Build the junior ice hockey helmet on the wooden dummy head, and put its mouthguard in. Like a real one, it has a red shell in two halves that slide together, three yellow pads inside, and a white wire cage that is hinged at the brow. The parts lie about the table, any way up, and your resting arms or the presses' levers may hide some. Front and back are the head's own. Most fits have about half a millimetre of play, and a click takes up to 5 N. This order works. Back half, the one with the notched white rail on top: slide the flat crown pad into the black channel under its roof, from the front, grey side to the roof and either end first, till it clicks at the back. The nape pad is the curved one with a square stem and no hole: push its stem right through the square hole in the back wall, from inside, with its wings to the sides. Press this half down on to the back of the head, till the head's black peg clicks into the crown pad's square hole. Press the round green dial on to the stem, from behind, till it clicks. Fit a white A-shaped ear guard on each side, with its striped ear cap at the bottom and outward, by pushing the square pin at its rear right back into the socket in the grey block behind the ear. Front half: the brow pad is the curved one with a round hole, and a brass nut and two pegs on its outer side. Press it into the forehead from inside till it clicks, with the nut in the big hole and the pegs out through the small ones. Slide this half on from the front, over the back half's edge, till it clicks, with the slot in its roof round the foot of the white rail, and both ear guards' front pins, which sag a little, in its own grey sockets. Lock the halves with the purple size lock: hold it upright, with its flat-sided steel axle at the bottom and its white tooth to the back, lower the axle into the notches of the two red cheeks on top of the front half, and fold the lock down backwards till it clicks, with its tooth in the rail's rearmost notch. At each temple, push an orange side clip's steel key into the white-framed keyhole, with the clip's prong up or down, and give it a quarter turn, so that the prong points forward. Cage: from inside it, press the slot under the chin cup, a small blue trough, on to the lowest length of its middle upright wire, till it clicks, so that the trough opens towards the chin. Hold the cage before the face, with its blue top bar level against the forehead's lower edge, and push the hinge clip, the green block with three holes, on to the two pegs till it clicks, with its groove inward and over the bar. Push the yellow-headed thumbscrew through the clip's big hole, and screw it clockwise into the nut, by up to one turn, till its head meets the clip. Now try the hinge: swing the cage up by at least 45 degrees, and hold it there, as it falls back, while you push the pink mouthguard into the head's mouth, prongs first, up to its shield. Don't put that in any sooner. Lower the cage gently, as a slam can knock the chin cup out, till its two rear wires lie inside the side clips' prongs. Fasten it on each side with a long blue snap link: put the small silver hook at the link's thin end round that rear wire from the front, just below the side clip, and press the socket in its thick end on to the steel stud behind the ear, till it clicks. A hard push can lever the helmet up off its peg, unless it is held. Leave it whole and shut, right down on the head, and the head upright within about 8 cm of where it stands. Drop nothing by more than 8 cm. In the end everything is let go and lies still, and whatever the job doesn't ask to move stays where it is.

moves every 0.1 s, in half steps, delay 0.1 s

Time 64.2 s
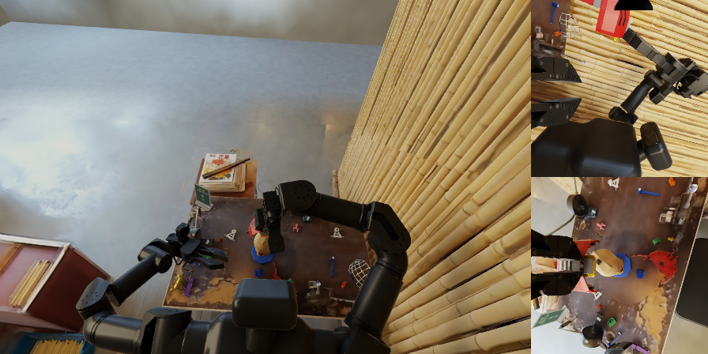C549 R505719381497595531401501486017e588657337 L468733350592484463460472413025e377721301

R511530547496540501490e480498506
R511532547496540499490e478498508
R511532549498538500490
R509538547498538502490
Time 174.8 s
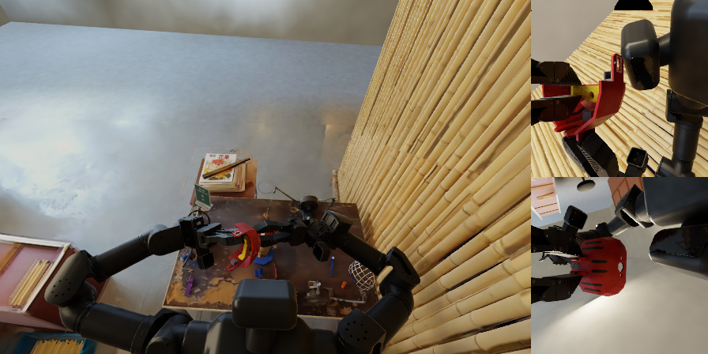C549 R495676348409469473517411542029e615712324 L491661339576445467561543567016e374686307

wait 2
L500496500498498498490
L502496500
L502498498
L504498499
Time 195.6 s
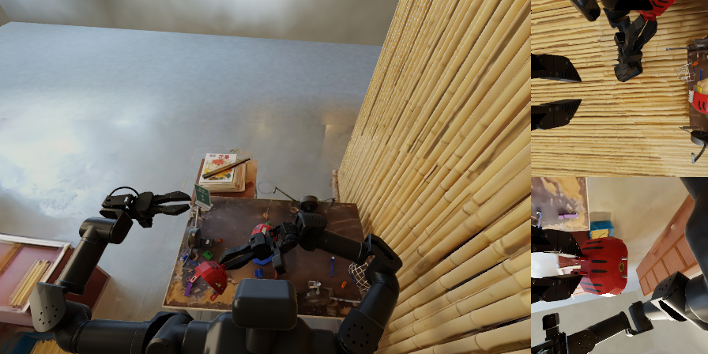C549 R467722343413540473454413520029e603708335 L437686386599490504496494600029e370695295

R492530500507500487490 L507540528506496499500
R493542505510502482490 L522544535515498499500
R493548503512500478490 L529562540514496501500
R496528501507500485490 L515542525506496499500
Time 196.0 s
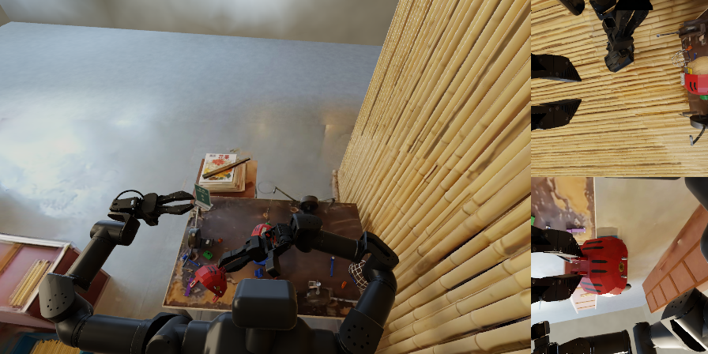C549 R465731343418552476444418516029e601707337 L439694393599489507492484598029e371694299

R497526504507500485490 L529532518506502501500
R500536508510502482490 L546530523512504502500
R498542508512502480490e482500511 L560540526512506502500
R499528504509500487490e487504506 L535530517506504501500
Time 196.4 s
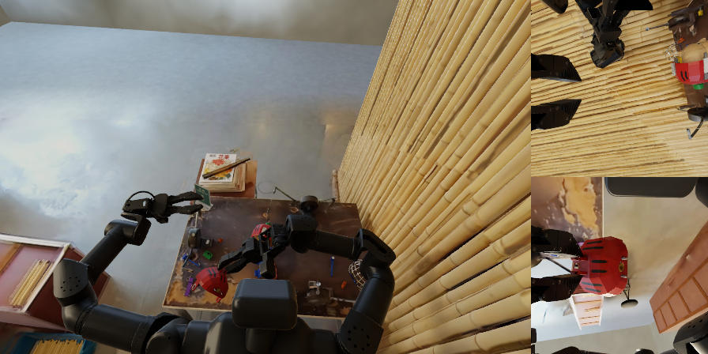C549 R465738345425563480435425511029e598705339 L446701397599489505493477597029e374692307

R499522504507500487490 L540526512507506503500
R506532511510502482490 L555522513511508504500
R506536511512504480490 L571526512513510507500
R503524507509502485490 L545518511509506504500
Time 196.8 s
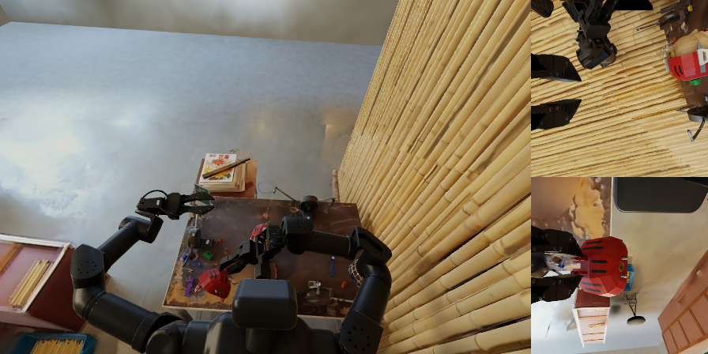C549 R466745347432572486426433508029e596705340 L456707400600492499498470595029e378691316

R505522507509502485490 L546512507509506504500
R509528516512504482490 L558514507511508506500
R511532514512502480490 L573516504513512507500
R506520509509502487490 L546510503509508504500
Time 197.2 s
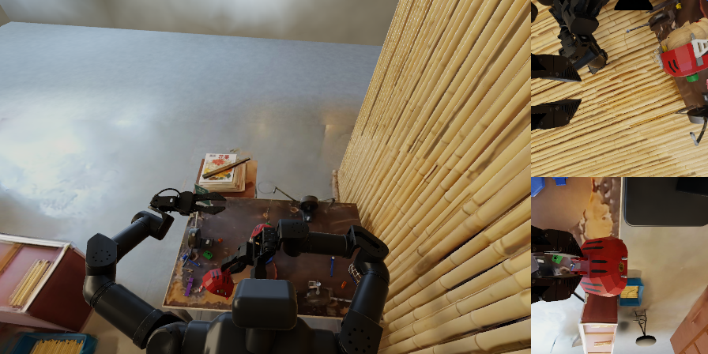C549 R468751349441581492419442505029e593702342 L467710402600497493505463593029e383691324

R510518512509502487490 L547510499511510506500
R515522517512504482490 L561510500515512509500
R516524521514506480490 L576510496517514509500
R508514512509502487490e487500506 L547506499509508506500
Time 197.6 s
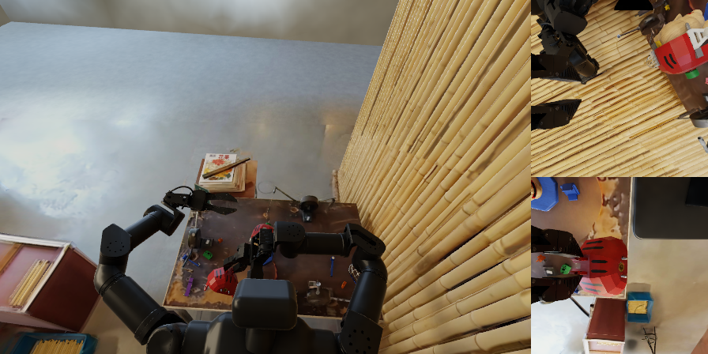C549 R471755352451587500413451504029e591700344 L479713401599503485515455588029e389690332

R512512512509504487490e487500506 L546508495511508506500
R516514521513506484490 L559512491517512509500
R520516522514506480490 L574510488516516511500
R524514525516508479490 L571510489518516512500
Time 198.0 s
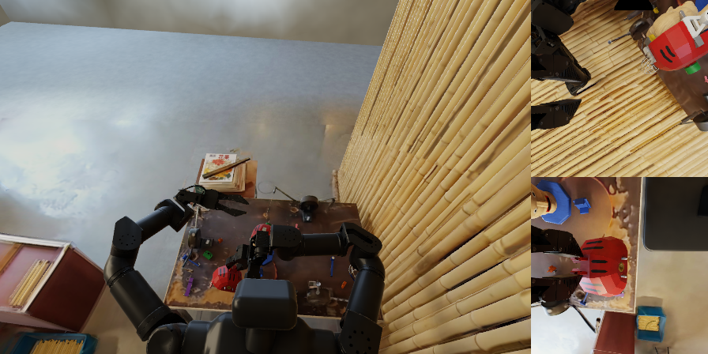C549 R474759356461592509408460504029e588699345 L490716400597511478525449582029e396689338

R527512528519508477490 L570512485522518512500
R524508521514506482490 L558510487518514510500
R528504526516508481490 L556514484518516512500
R536502534521512478490 L561518481521518516500
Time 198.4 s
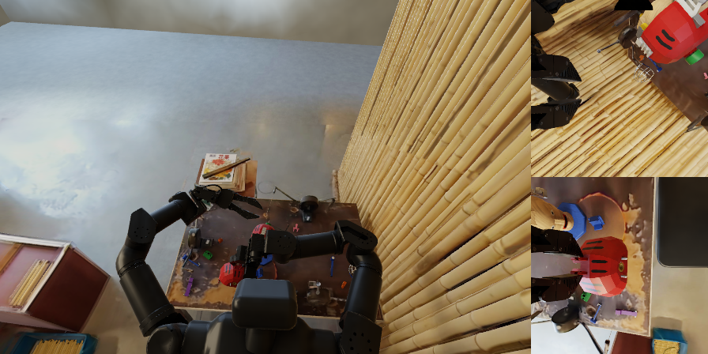C549 R479761361475595521404473506029e584695347 L503720397592524469539442571029e405687344

R522500521515508485490 L546506484516514511500e541476518
R528494522516510483490 L540508485518514512500
R541490532521514478490 L546524484523518517500
R544482533525516476490 L553524478527520519500
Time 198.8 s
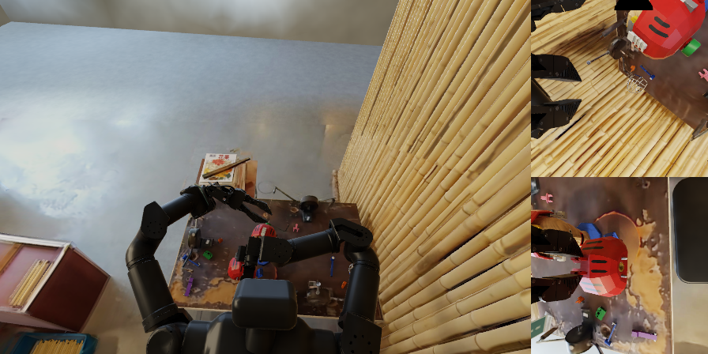C549 R486761367490594534402486511029e580691348 L512724393585538463553438558029e413683348

R547478532525516476490 L545524480527520519500
R548470528527518479490 L536524485526520521500
R548464526526520481490e461428501 L531526486526520521500
R533484531514510489490e478438496 L522526492526520521500
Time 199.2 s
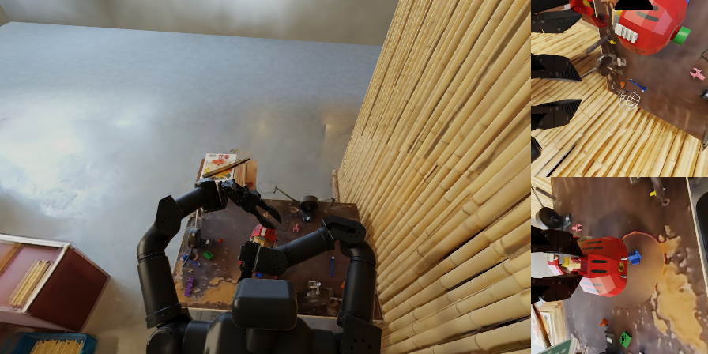C549 R496756373510586550403498523029e575684349 L521731389571558461570439537029e424679351

R519498547507502495490 L516528493524518521500
R518510552 L511530498526518523500
R517512550 L506526499526518523500
R513506529e505484497 L499524504526518523500
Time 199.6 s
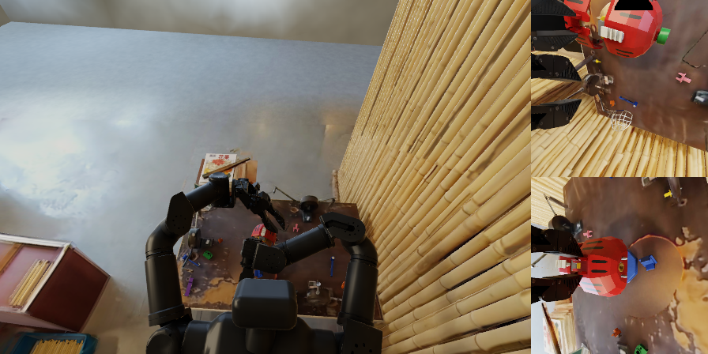C549 R500757381514583554403500525029e574678348 L523738388555576464583447515029e433674352

R506502511e496478497 L492526509524518523500
R501494504 L487524514524518523500
L480522517526516525500
L475516522526514525500e515492499
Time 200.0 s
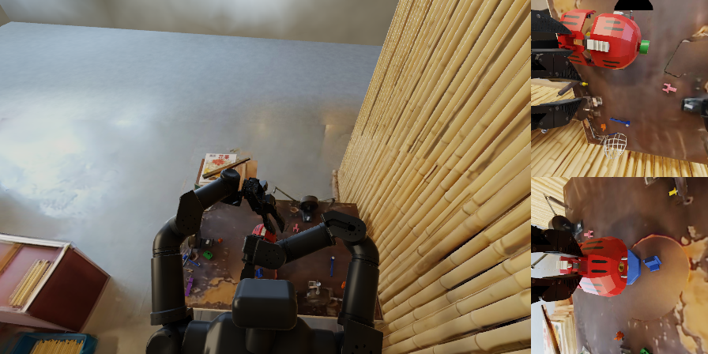C549 R501757384514583553403500526029e575676348 L520744390536590474592462496029e440671352

L473514523524516525500e510498500
L475510522520514522500
L475508522518512522500
Re494486497 L478502520515508517500
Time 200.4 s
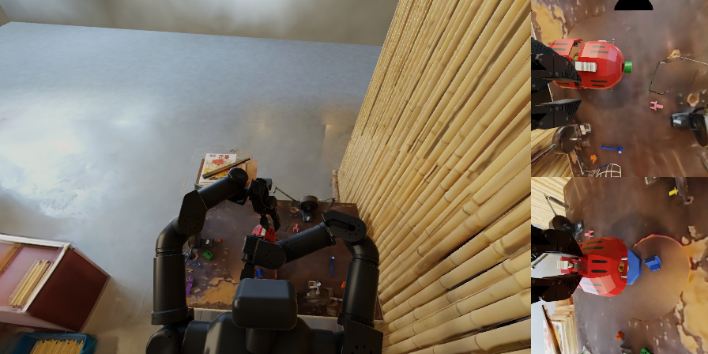C549 R501757384514583553403500526029e575675348 L514748395516598487597482482029e443669351

Re494484497 L482502517512506512500e500502500
L483502513510506510500e495506503
L493500507505504505500
L493500507505504505500
